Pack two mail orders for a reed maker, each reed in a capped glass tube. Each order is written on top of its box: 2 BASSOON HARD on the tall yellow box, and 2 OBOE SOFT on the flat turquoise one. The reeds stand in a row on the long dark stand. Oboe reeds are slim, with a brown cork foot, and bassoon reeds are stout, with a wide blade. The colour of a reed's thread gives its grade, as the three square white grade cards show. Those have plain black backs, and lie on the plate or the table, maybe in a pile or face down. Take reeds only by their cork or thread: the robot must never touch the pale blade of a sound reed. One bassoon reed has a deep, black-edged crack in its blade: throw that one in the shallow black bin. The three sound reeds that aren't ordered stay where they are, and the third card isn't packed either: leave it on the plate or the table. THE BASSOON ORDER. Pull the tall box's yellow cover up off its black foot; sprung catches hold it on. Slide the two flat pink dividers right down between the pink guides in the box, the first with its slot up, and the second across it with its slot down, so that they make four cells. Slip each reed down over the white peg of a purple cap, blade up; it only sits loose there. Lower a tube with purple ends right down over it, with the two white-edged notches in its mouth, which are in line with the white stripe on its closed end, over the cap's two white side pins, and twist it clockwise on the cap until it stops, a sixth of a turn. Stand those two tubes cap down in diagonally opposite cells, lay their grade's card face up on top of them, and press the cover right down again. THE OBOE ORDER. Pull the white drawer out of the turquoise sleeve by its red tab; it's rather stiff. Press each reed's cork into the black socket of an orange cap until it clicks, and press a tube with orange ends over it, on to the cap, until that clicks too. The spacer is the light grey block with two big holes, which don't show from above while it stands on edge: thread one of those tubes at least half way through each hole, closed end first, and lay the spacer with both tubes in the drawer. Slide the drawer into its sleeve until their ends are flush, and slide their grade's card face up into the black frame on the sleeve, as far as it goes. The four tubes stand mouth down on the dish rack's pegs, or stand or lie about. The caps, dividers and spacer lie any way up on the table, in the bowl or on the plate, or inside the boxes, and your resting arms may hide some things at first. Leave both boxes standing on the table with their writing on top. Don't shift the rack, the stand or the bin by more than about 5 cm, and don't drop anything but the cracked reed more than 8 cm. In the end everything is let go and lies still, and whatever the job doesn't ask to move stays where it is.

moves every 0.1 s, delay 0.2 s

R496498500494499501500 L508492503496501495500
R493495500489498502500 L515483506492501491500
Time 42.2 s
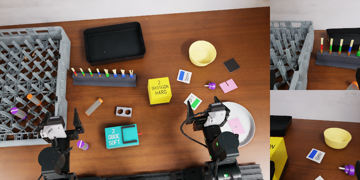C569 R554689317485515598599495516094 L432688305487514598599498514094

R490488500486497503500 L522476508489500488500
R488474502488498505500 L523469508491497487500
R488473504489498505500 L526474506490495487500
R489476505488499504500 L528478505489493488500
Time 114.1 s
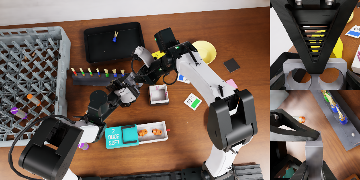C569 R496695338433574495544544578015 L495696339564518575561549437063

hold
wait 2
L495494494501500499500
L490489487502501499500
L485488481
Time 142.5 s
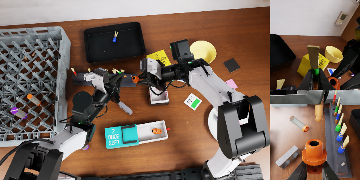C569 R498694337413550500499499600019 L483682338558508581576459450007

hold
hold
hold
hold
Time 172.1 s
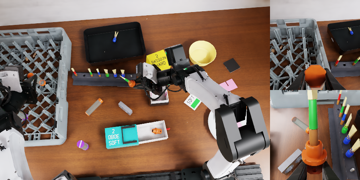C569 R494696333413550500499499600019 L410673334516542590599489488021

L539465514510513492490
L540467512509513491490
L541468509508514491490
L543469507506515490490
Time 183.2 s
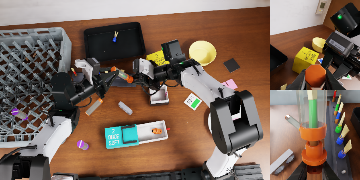C569 R493698338415553500499498600019 L479674338578512561561467428021

hold
hold
hold
hold
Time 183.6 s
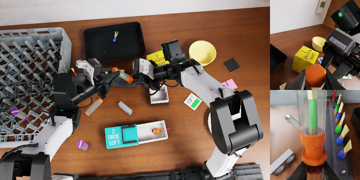C569 R493698338415553500499498600019 L480675338578512561561466428021

hold
L500500500
L501502500
L501502500
L501504500
L501504500
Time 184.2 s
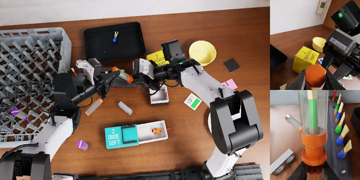C569 R493698338415553500499498600019 L480675338578512561561467428021

L502504499
L502504499
L501504499
L501504500
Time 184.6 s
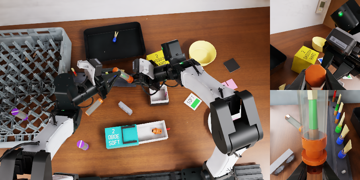C569 R493698338415553500499498600019 L480675338578512561561467428021

L501503499
L501503499
L501502499
L501502499
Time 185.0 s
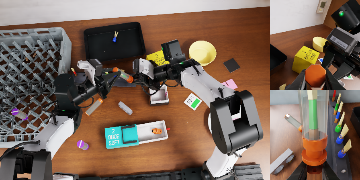C569 R493698338415553500499498600019 L480676339578512561561467428021

L501502499
L501502499
L500502499
hold
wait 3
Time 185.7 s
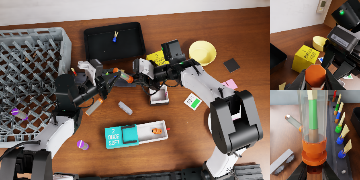C569 R493698338415553500499499600019 L480676338578512561561467428021

L502502500
L503505500
L504506500
L504507500
L505509500
R500498499 L506509500
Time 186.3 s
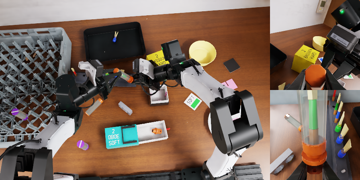C569 R493698338416554501499498600019 L481677339578512561561467428021

L505508500
R500498499 L506509500
R499497498 L506510499
R498497497 L505510499
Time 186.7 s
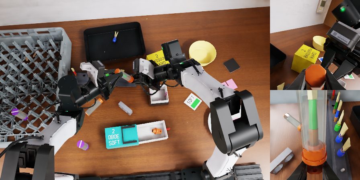C569 R493699339416554501500498600019 L482679339578511562561467428021

R497497497 L505509498
R497496497 L504509498
R497496496500498502500 L504508498
R497496497 L504508498
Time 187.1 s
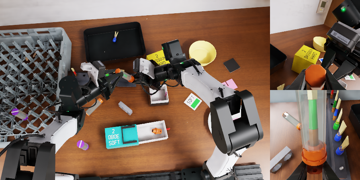C569 R493699339416554502501498600019 L482679339578511562562467428021

R497496497 L504508498
R497496497 L500500500500500500490
R497496497
R497496497
R497496497
R497496497 L500500500500500500514
R498497497 L500500500500500500514
R498497498 L500501500500500500512
R504503505502502497500
R507506509503504495500 L499499501
R508506509503504495500 L499498501
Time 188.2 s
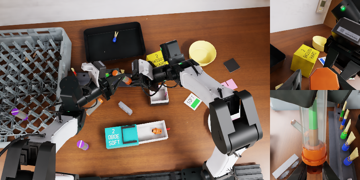C569 R491696336413549496495500600019 L483679339578511561561467428034

R507506509502504495500 L489498493
R506505508502504496500 L479498486
R504504505501503497500 L472494479
R504503503 L471486476504501501500
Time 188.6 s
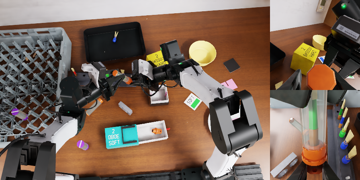C569 R491697337414551498497499600019 L480682337577513562562465430034

R510504508500504498500 L481487479500501499500
R517506514500507496500 L489491483495501497500
R522505516500508497500 L499495491490500496500
R521504515500508498500 L503495497487499495500
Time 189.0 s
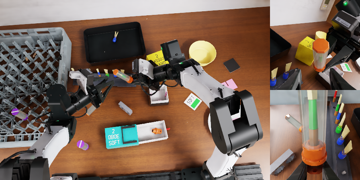C569 R494698339416554502501497600019 L473681331576515563563461433034

R521502514499507499500 L504496500486497495500
R522501513499507500500 L504493504486495495500
R523500513499507500500 L504490507487494496500
R523501512499507500500 L504488509487493496500
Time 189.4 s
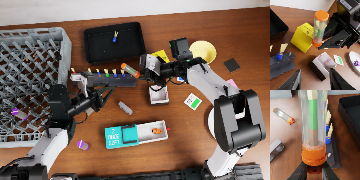C569 R501699345417556510509497600019 L474688328576527559562443446034

R523500512499507500500 L504488509487492497500
R524500511499507501500 L504488509488492497500
R519500509499505501500 L504488510488491498500
R515500506499504501500 L504489510487491498500
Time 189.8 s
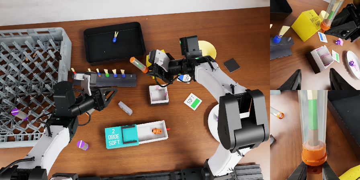C569 R509699350419556517518497598019 L476692328574538556563431464034

R507499501 L505490509487491499500
R503500499 L505491509487490499500
R500500498 L505493509486490500500
R500500498 L504495508485490500500
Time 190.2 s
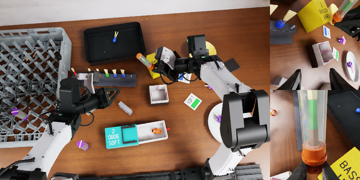C569 R513699352420556520522497598019 L478695327570549552565425484034

R500500498 L504496508485489501500
R500500498 L504498507485489502500
R500500498 L504497507485489503500
R500500498 L503497508486489504500
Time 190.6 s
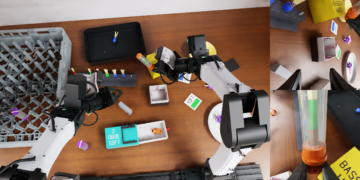C569 R513699352420556520522497598019 L480698325564562545567426506034

R500500498 L503497507486488505500
R499500498 L503497507486488505500
R499500498 L503497506487488506500
R499500498 L503497506487487507500
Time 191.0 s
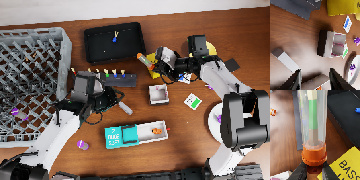C569 R513699352419556520522497598019 L481701323557574535570434528034

R500500498 L503494507488487508500
L503491509489487509500
L504486512492487509500
L505484513493487510500
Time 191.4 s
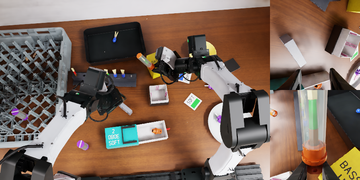C569 R513699352419555519521497598019 L483703320546585524572448547034

L505481514494486510500
L505480515495486511500
L505484514495486512500
L504488512495486513500
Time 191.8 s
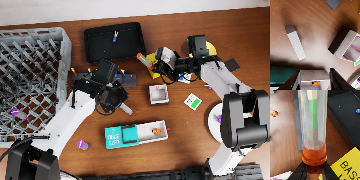C569 R513699352419555519521497598019 L485700320533593516572464560034

L501503506493487515500
L498511503494488515500
L496513502495490513500
L496510503498491510500
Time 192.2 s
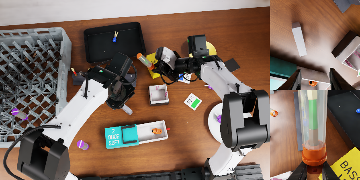C569 R513699352419555519521497598019 L486702320518598507570482570034

L498506505500493508500
L498505505500495506500
L499504505500496505500
L499503506501497505500
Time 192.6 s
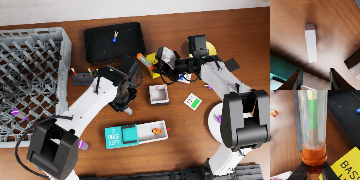C569 R513699352419555519521498598019 L485707318508600502566493574034

L500502505501497504500
L500502505501498504500
L499502505501498504500
L500501505501498504500
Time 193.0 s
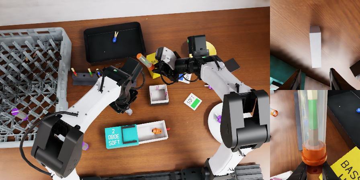C569 R513699351419555519521498598019 L485710317504600500565497576034

L500498505501498503500
L500496506502498502500
L501494508503499501500
L501493508503499501500
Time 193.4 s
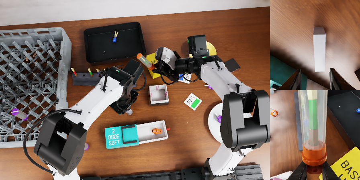C569 R513699351419555519521497598019 L485712317501600498564501576034

L501493508503499501500
L501495506
L500498503
hold
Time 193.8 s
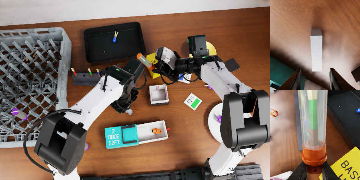C569 R513699351419555519521497598019 L485711318501600500564499577034

hold
hold
hold
L500502500
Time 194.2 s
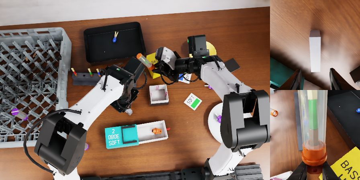C569 R513699351419555519521497598019 L485711319500600501564499577034

L498505500
L497508499
L496510498498501500500
L494513497
L493515495497501501500
L493515494497501501500
L493516494497501501500
L493516495
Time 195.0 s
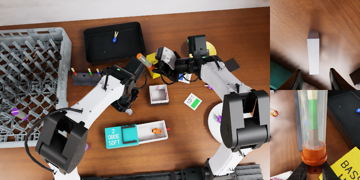C569 R513699351419555519521497598019 L485713319500600501564499577034

L493517495
L493516495
L493516495
L492517495
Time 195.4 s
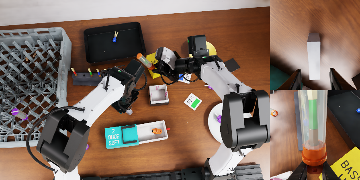C569 R513699351419555519521497598019 L485715319500600500564500577034

L492517494
L492516494497501500500
L495514496
L498513497499501500500
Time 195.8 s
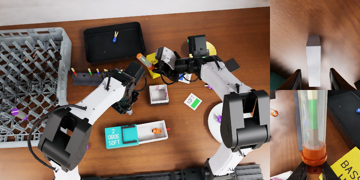C569 R513699351419555519521497598019 L485718319500600500564500577034

L500511497
L499509496
L496509495
L496508495
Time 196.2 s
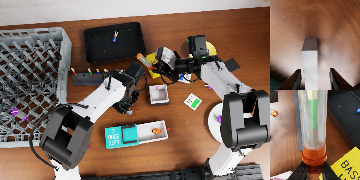C569 R513699351419555519521497598019 L485720320500600501564499577034

L496506495
L496506495
L496507495
L497505495
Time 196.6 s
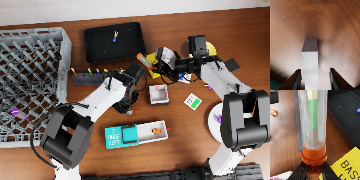C569 R513699351419555519521497598019 L485720320500600501564499577034

L498503496
L499501498
hold
hold
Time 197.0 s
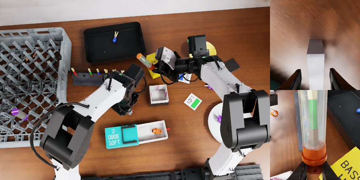C569 R513699351419555519521497598019 L485722318500600500564501577034

hold
L501499500500501499466
L501499500500500499466
L501499500500500499486
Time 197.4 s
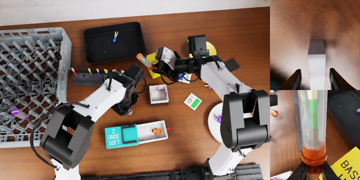C569 R513699351419555519521497598019 L485722318500600499564501576016

L501499500500500499486
L501499500500500499486
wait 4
R491502491505497496500 L502485503502500499490
R483503482511494492500 L504470506503500498490
R482502484511494492500 L505468508504500497490
R479502482514492490500 L504457506505500494490
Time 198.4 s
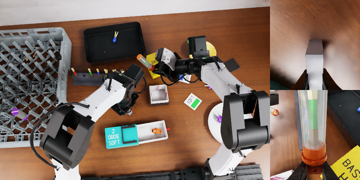C569 R512700349420557520521495598019 L484721317499600498565503576016

R480505482517491489500 L500451499504500494490
R484506485514493490500 L500459499503500494490
R486505487513493491500 L497466493502499494490
R488505488513494491500 L491473481497499494490
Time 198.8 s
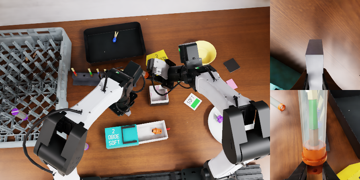C569 R506700342423561521511480597019 L484711315502600499565500576016

R486505485514493490500 L486474470494499494490
R489504489512495493500 L489481477495499495490
R490503490513495493500 L491484474494499494490
R491505487513495492500 L489486468492499494490
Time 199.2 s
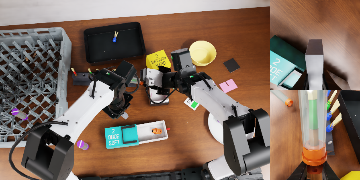C569 R503701337426564523503469595019 L480704308507600494564500577016

R488505483514494491500 L486484461491499493490
R491503489511495493500 L492485474495499494490
R492503491512496493500 L493488473494498493490
R492504489513495493500 L492491466492498493490
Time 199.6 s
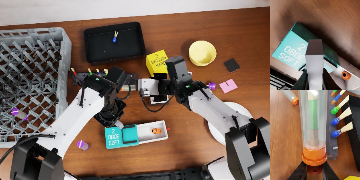C569 R500701332429565527496458591019 L476700298512598486563503577015

R490504484514494492500 L489491458490498492490
R493503489512495494500 L493490469493498492490
R494503489513496493500 L496490469493498491490
R494503487514496493500 L497491464492497490490
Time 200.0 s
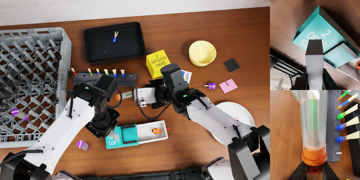C569 R498702327431565530489449585019 L472699287518596478562506578015

R492503483516494492500 L497490457490497489490
R493502481519494492500 L504488465492497486490
R494503477521493491500 L511487474494497484490
R497504475523494490500 L520488496497498486490
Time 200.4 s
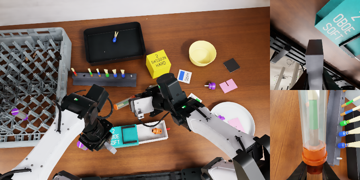C569 R496702321432564536481437576019 L471697275528592471561507579015

R499503479522495491500 L524489510499499490490
R501503487518497492500 L521491515500499494490
R503503489517498492500 L516491513501499496490
R503502488517498493500 L510491508500498497490
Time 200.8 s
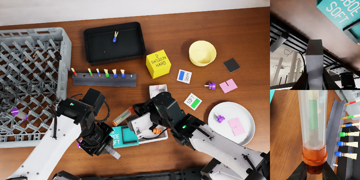C569 R495702311432560543471425559019 L475695275537588469560503580015

R503502487517498494500 L507492506
R502501493513499495500 L506493506
R503502495511500495500 L506493506
R502501496510500496500 L506493506
